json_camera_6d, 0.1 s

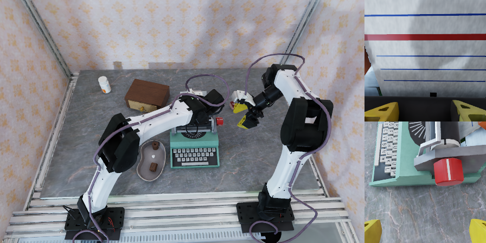R 223 -15 870, -65 54 54, -4 -73 68, 70. L 43 -22 897, -6 -3 100, 100 -3 6, 37. Camera 866, 1 -56 -83
{"right": {"position": [0.223, -0.015, 0.870], "rotation": [-0.763, -0.418, -0.493, -0.040, -0.731, 0.682], "gripper": 0.070}, "left": {"position": [0.043, -0.022, 0.897], "rotation": [-0.030, -0.999, -0.032, 0.998, -0.031, 0.060], "gripper": 0.037}}

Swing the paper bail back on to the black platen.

{"right": {"position": [0.223, -0.015, 0.872], "rotation": [-0.763, -0.419, -0.493, -0.040, -0.730, 0.682], "gripper": 0.070}, "left": {"position": [0.046, -0.037, 0.881], "rotation": [-0.033, -0.999, -0.016, 0.999, -0.034, 0.040], "gripper": 0.038}}
